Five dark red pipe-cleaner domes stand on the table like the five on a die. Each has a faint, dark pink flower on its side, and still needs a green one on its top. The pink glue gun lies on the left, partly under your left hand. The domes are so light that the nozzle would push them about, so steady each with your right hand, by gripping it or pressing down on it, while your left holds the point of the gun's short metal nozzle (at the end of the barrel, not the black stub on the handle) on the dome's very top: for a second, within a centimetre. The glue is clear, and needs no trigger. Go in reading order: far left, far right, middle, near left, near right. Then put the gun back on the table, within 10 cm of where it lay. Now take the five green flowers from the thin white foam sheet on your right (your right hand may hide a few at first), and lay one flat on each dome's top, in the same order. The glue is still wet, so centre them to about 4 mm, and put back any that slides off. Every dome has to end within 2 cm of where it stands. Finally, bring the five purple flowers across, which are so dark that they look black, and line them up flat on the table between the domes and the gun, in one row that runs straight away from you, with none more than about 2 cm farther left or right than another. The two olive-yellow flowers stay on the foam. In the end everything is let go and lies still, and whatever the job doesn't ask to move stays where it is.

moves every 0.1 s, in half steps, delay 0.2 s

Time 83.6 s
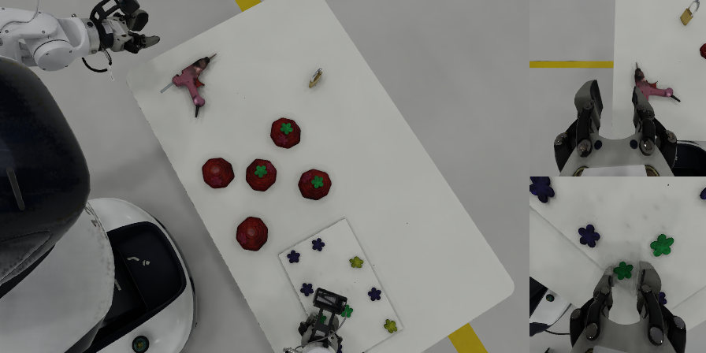C578 R532771222515590541595499467028e481673145 L433738390570557544550505414055e323662341

R496502502499500502491
R496502502500500500491
hold
hold
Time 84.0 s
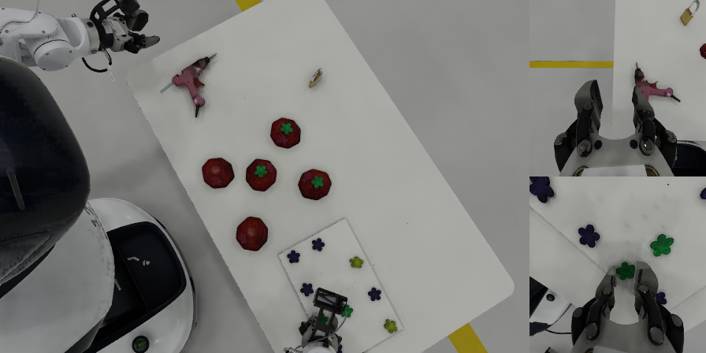C578 R532771223515590541594499467028e481673145 L433738390570557544550505414055e323662341

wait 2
R498486499
R498472499
R489470522501498498490
R475474548
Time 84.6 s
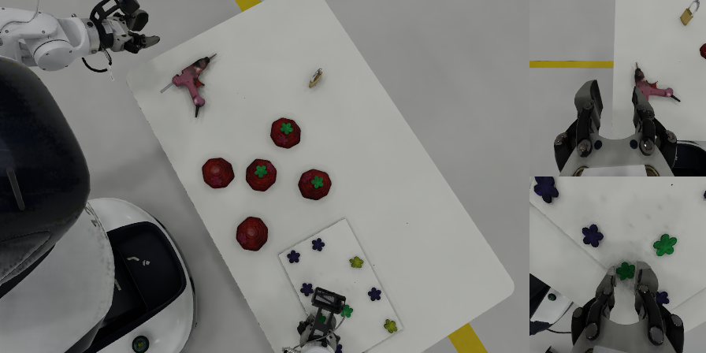C578 R531769223514590540595500468028e481673145 L433738390570557544550505414055e323662341

R463476561503496499490
R463476561503494499490
R464476560
R463476561501496498490
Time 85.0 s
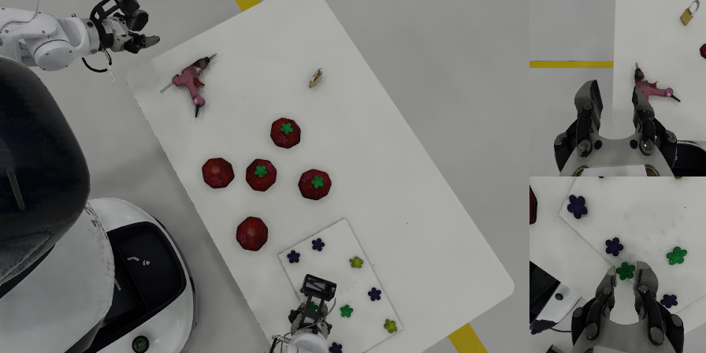C578 R523765234513590541595500470028e481675146 L433738390570557544550505414055e323662341

R463476561501494498490
R464476563
R464478563503496499490
R463478561
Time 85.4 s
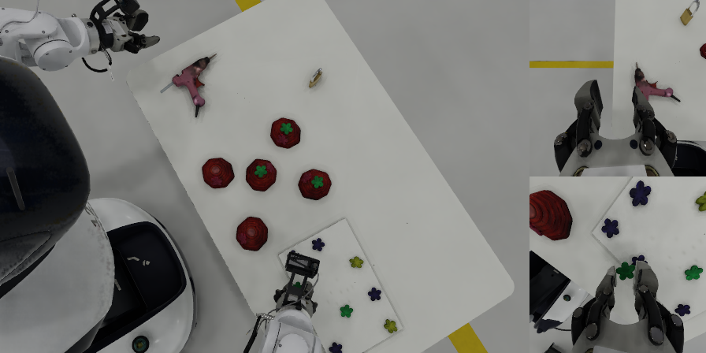C578 R515762244512591541596500472028e481680149 L433738390570557544550505414055e323662341

R464480560501496498490
R463482561501494498490
R463484561
R463486561503496499490
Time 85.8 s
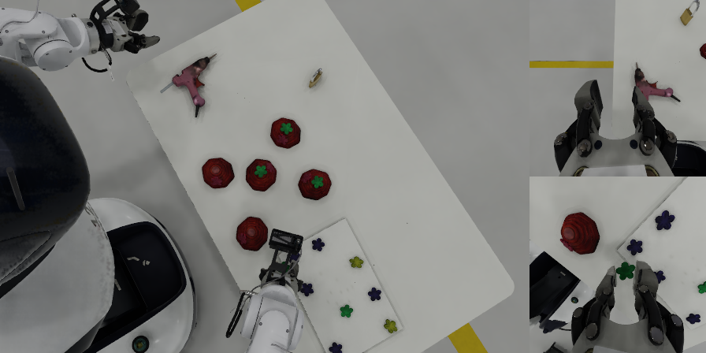C578 R506759257511591541597500476028e481688156 L433738390570557544550505414055e323662341

R463490561e490544543
R464494560503496499490e488544547
R461496560
R463500557500496500490
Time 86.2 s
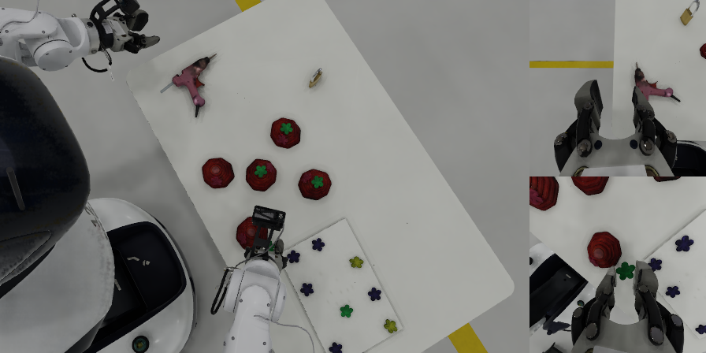C578 R497757269509590542598500479028e480696166 L433738390570557544550505414055e323662341

R462500559
R465500558501496498490
R464502560
R465502558500498500490
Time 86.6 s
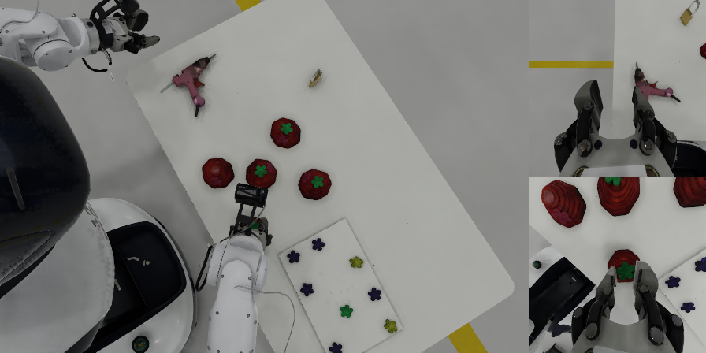C578 R488758281508590543598500482028e478702176 L433738390570557544550505414055e323662341

R462502559500496500490
R465504558
R463504557500496500490
R463504557e504506559
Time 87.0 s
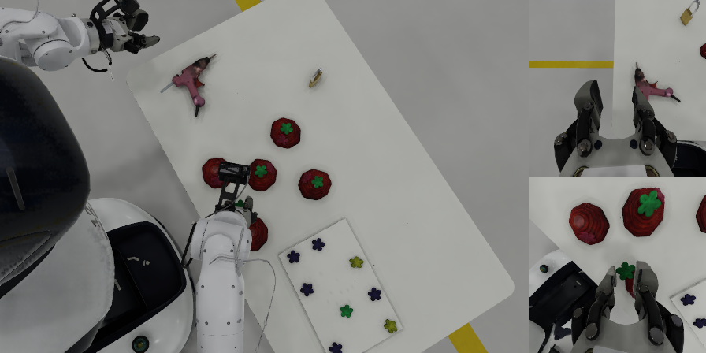C578 R480758292507590543599500484028e477706186 L433738390570557544550505414055e323662341

R467504555499498497490e505502557
R473504549499496497490
R481504535
R488504528
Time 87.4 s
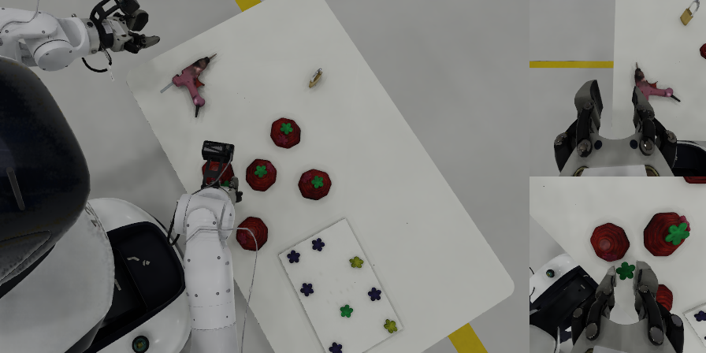C578 R471759304506590543599500487028e476708198 L433738390570557544550505414055e323662341

R490504524
R491502523500500500490
R494502517e510492518
R496502514e514492516
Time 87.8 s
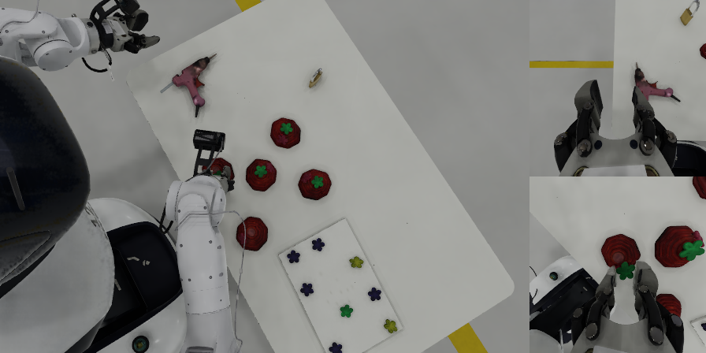C578 R468760308505590543599500488028e475708203 L433738390570557544550505414055e323662341

R502500508
R502502508
R500504512
R497504512
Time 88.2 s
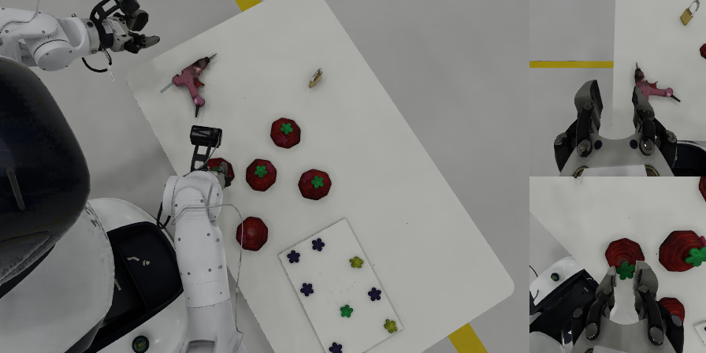C578 R467761310505590542599500488028e475708206 L433738390570557544550505414055e323662341

R499504513
R502502508e509494508
R505500503e512494503
R509500501
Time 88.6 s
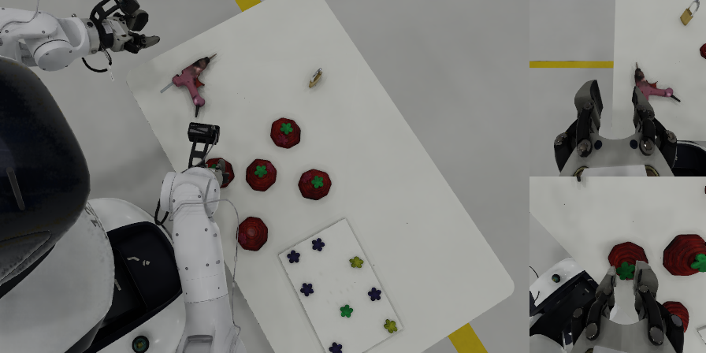C578 R465761312505590543599500488028e475708207 L433738390570557544550505414055e323662341

R509500501
R509500501
R507498500
R505498499
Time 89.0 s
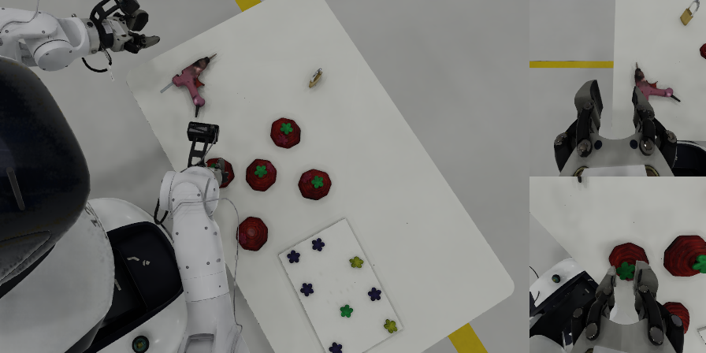C578 R465761312505590543599500488028e476707208 L433738390570557544550505414055e323662341

hold
hold
hold
hold
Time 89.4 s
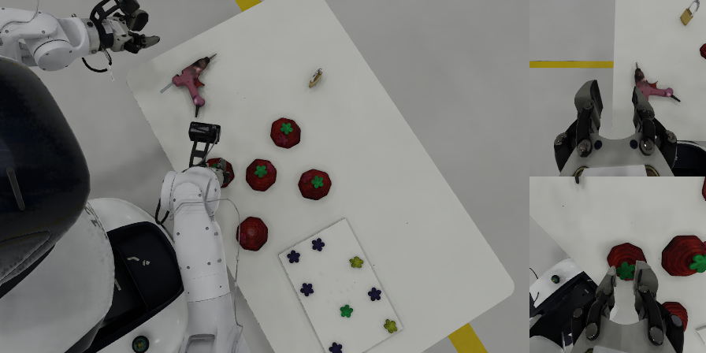C578 R466761312506590543599500487028e476707208 L433738390570557544550505414055e323662341

R501504503
R501510503
R499508502
R495502501
R495500501502498501514
R495500501502498501512
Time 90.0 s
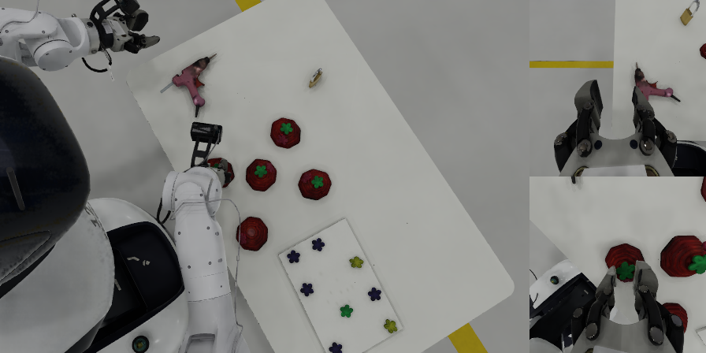C578 R467762312506590543599499487029e476707208 L433738390570557544550505414055e323662341

R496502500500498500508
hold
hold
hold
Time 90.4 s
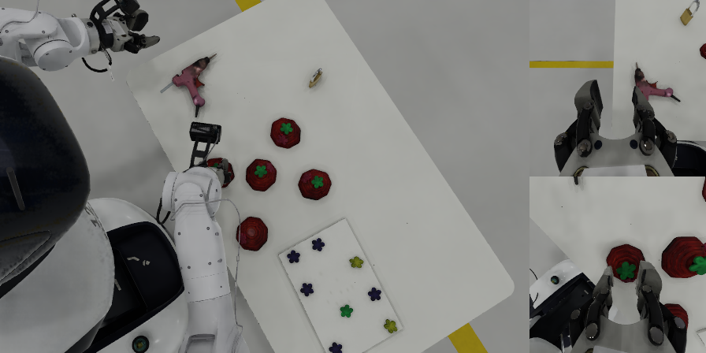C578 R466762312506590543599500488038e476707207 L433738390570557544550505414055e323662341

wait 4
R500486500
R500472500
R523474481500504500500
R547486461500508500500
R557494448500510500508
R552492450502510501508
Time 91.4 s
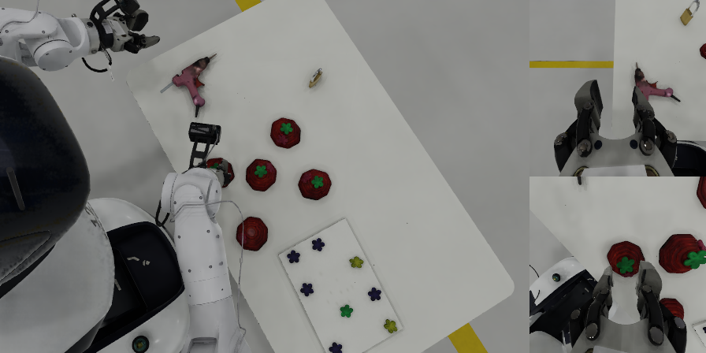C578 R470759308506590542599500486038e478706204 L433738390570557544550505414055e323662341

R552492450501510498505e526482446
R553492448501510498500e526480446
R552492450501508498500
R552492450500510500500
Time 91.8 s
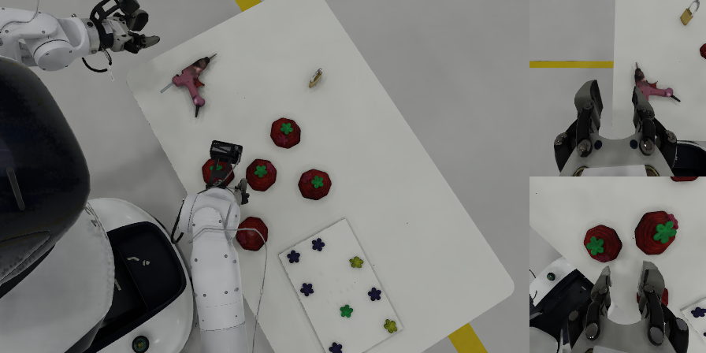C578 R481758296510590542598500479045e483703192 L433738390570557544550505414055e323662341

R552492450500510500500
R555492449502510501500
R553494448502510501500
R553494448501510498500
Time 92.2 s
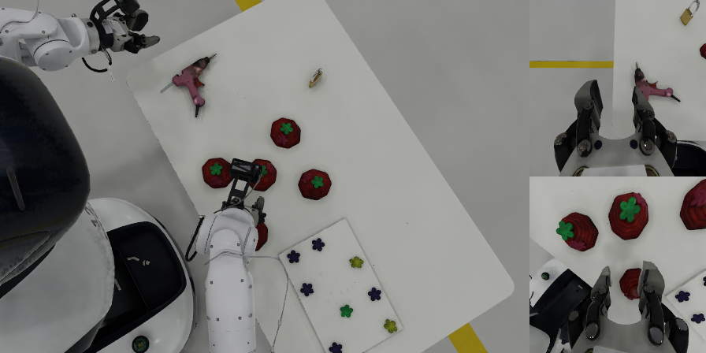C578 R490757287511590542596500473045e485700182 L433738390570557544550505414055e323662341

R552494450501510498500
R552496450500510500500
R553496448500510500500
R553496448501510498500
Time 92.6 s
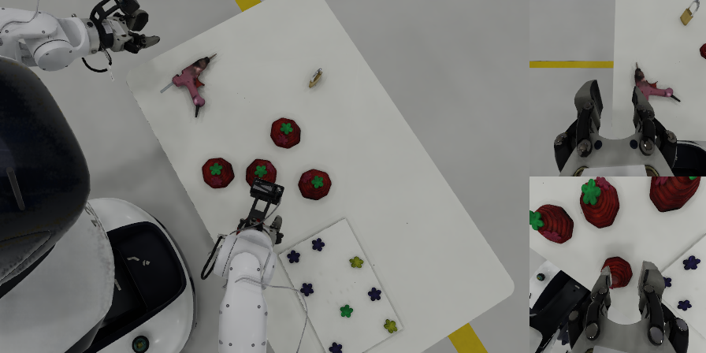C578 R501757277514590541594500467045e485696173 L433738390570557544550505414055e323662341

R553496448499510497500
R553498448498510499500
R555500449500510500500
R557504446500510500500
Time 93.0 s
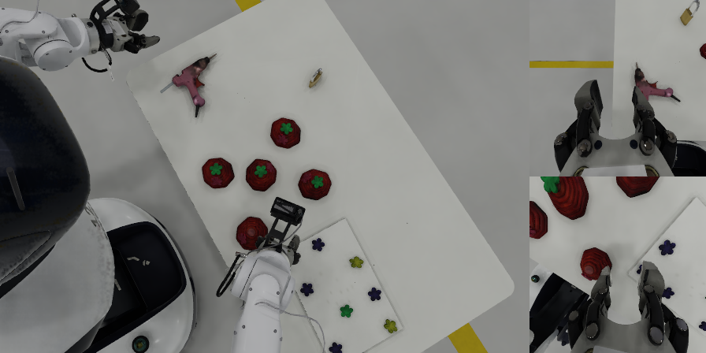C578 R511757266517590540592500461045e486691164 L433738390570557544550505414055e323662341

R555508444500510500500
R555508444498510499500
R553510443498512499500
R554512446501512498500
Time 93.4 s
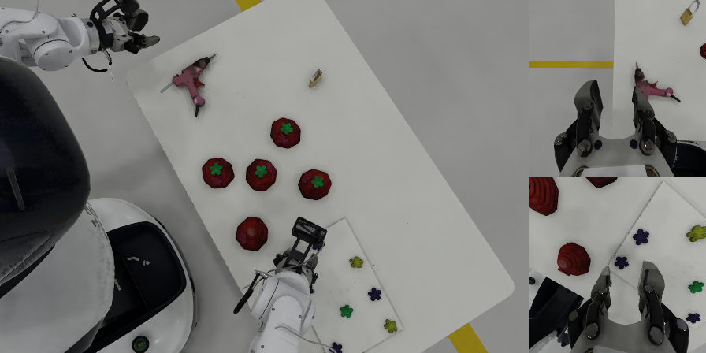C578 R522758254520590538589500454045e485685158 L433738390570557544550505414055e323662341

R554516446500510500500
R552516445498510499500
R554516446498510499500
R552518445498510499500e493496489
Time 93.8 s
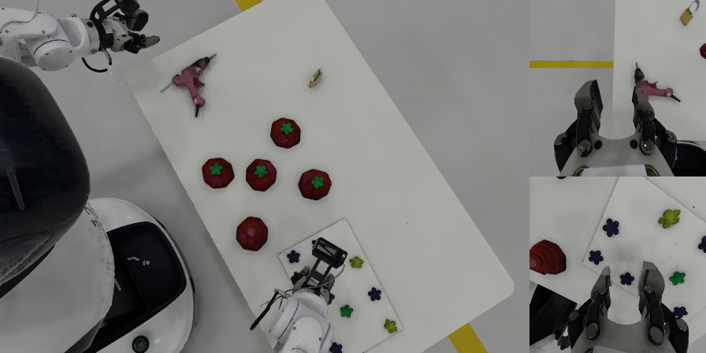C578 R531761246522590538586500449045e485682154 L433738390570557544550505414055e323662341

R553516448498512499500e492498490
R545514453500510500500
R535508465500506500500
R530508469498506499500
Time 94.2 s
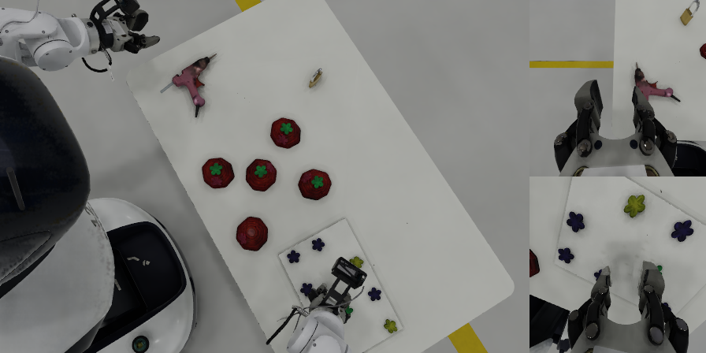C578 R541765235524590536582500443045e484681153 L433738390570557544550505414055e323662341

R526504476
R524502480501504498500
R522500483
R517502484
